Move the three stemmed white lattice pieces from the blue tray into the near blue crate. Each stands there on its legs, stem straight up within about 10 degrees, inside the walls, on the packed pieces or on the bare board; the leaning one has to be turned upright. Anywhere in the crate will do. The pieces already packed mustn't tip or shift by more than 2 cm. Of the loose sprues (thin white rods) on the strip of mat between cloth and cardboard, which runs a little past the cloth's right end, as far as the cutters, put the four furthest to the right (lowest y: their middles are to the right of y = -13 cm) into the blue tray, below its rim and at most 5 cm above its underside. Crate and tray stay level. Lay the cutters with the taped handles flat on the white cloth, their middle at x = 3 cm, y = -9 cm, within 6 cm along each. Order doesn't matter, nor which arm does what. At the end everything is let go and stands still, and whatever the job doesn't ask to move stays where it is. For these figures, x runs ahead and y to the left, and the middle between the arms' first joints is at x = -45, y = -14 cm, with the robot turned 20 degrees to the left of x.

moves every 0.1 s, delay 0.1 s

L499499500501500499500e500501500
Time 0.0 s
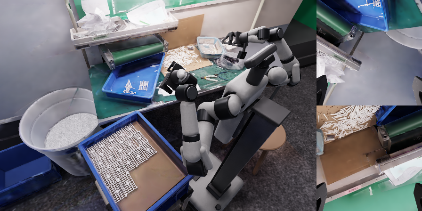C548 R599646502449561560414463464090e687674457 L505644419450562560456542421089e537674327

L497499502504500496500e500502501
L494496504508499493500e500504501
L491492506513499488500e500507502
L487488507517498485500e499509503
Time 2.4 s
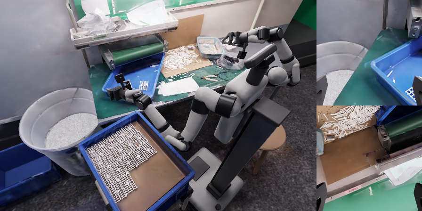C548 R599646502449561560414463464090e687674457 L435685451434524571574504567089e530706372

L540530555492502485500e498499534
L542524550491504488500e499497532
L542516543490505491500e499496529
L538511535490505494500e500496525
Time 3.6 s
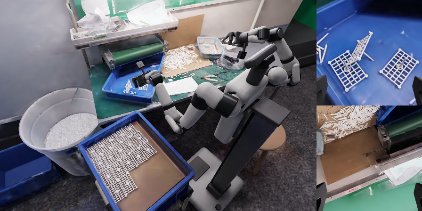C548 R599646502449561560414463464090e687674457 L465700484450556566580500560089e530704394

L502502502
L502502502
L501502501
hold
hold
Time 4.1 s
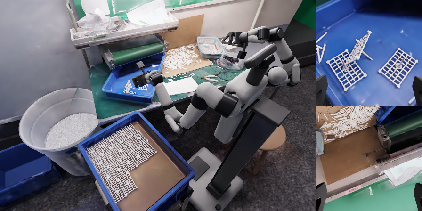C548 R599646502449561560414463464090e687674457 L466700484451557566580500559089e530704394

hold
L502503503498500499460
L503506507497500498460
L506511513496500496460
L507514516494499495475e510498526
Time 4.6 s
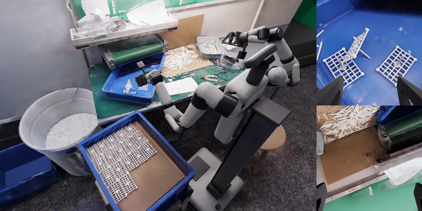C548 R599646502449561560414463464090e687674457 L467702486453560565581500559047e530703397

L510518520492499495491e513496533
L513518526493500493500
L514519527493500493500
L511519524492499494500
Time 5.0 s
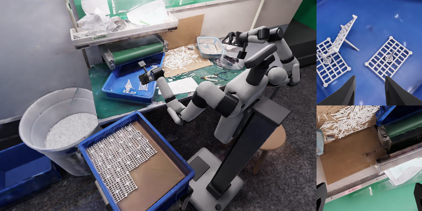C548 R599646502449561560414463464090e687674457 L471711495457570557580500560030e533701408

L509518522492499495500
L506515519494499496500e510488527
L503510515496499497500e511490523
L505510514498500496500
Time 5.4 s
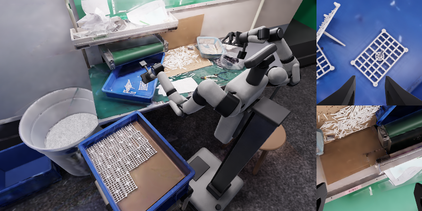C548 R599646502449561560414463464090e687674457 L473718503461578549579501562030e535696417

L501509509
L497507506499500499500
L497505505
L497503505500499500500e505496508
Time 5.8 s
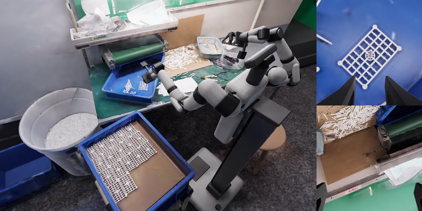C548 R599646502449561560414463464090e687674457 L475723506464581546579501561030e537694422

L497503505e506497508
L498505506
L497506505
L496503502
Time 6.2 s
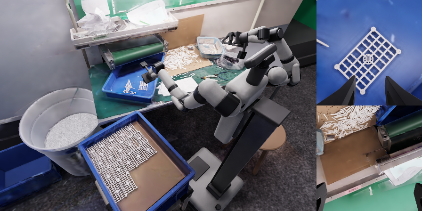C548 R599646502449561560414463464090e687674457 L474725508464581546579501561030e538692424

L497499502
L498498501
L498498501
L498499500
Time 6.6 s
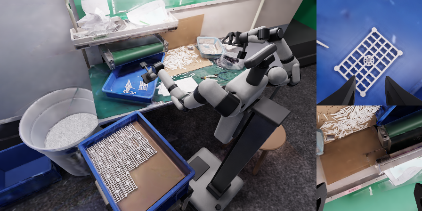C548 R599646502449561560414463464090e687674457 L474725508464581545579501562030e538692424

L498499500
L498499500
hold
hold
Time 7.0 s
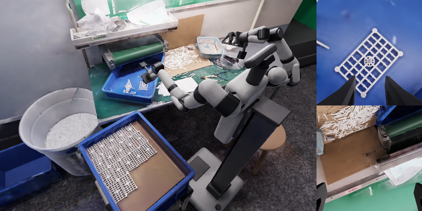C548 R599646502449561560414463464090e687674457 L474725508464581546579501562030e538692424

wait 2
L498503503
L496505505
L494511508
L492513510
L493514511
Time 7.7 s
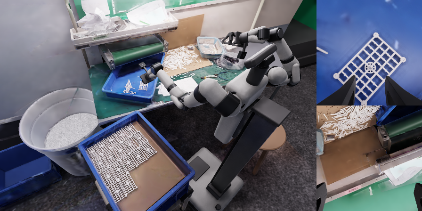C548 R599646502449561560414463464090e687674457 L471728510463581546579500562030e537690425

L494513511
L495509509
L497506506
L498501503500501500470
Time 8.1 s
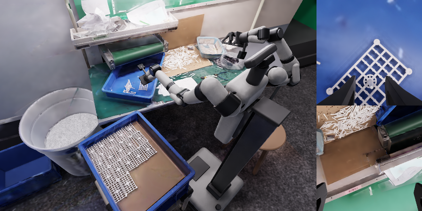C548 R599646502449561560414463464090e687674457 L469734514463581546579500562030e536685428

L500500502500501500470
L500500500499500500483e503499503
hold
L502501500
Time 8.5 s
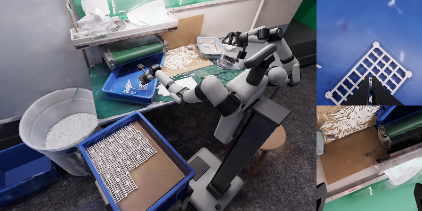C548 R599646502449561560414463464090e687674457 L468733514463581546579501562003e535684429

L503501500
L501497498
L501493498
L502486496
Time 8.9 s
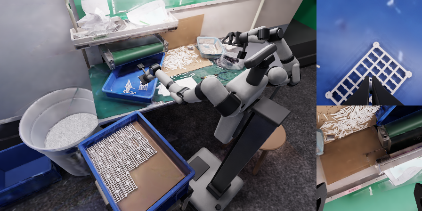C548 R599646502449561560414463464090e687674457 L469733514464581546579500562003e536684429

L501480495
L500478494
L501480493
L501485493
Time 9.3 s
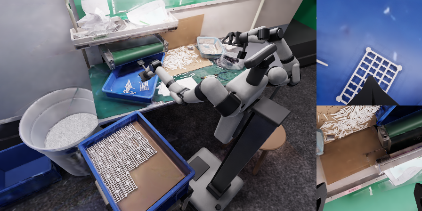C548 R599646502449561560414463464090e687674457 L469725513464581546579500561000e536685429

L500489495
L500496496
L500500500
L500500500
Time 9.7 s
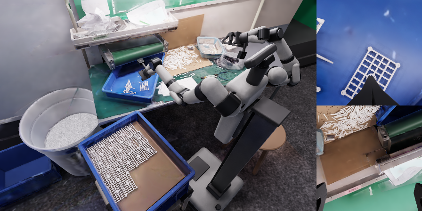C548 R599646502449561560414463464090e687674457 L469721512464581546579500562000e536685428

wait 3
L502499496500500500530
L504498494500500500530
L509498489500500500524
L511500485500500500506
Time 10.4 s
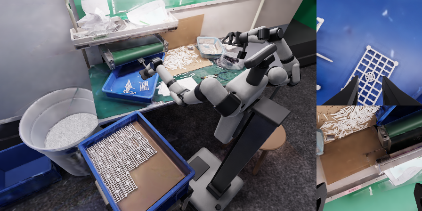C548 R599646502449561560414463464090e687674457 L471719511464580547579500561026e536687428

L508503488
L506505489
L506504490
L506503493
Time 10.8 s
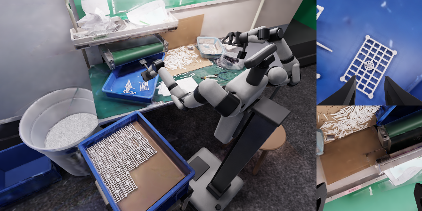C548 R599646502449561560414463464090e687674457 L474720508464580548579499561029e538692425

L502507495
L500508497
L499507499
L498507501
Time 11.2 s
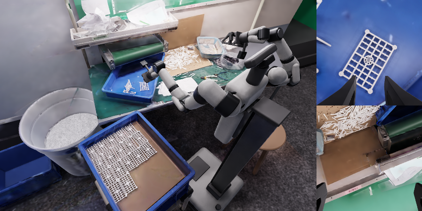C548 R599646502449561560414463464090e687674457 L475721506464581547579499561029e539693423

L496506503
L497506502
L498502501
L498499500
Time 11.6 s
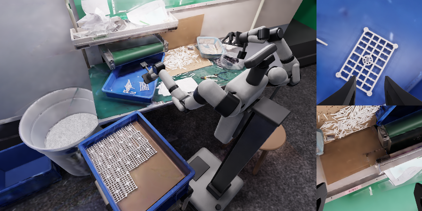C548 R599646502449561560414463464090e687674457 L475724507465581547579499561029e539693423

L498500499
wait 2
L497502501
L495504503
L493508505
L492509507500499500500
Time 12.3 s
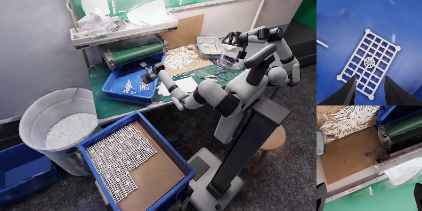C548 R599646502449561560414463464090e687674457 L474726508464581546579500561029e539693424

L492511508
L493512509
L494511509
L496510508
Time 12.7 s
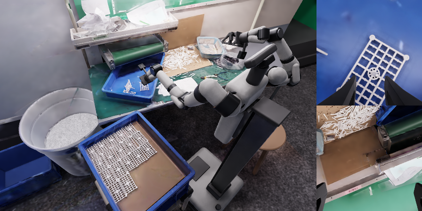C548 R599646502449561560414463464090e687674457 L470731510463581546578501562029e537689426

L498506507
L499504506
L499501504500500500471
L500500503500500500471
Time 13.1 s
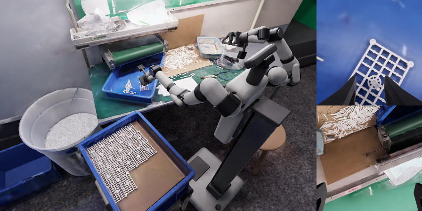C548 R599646502449561560414463464090e687674457 L469734512463581545578501562023e537687428

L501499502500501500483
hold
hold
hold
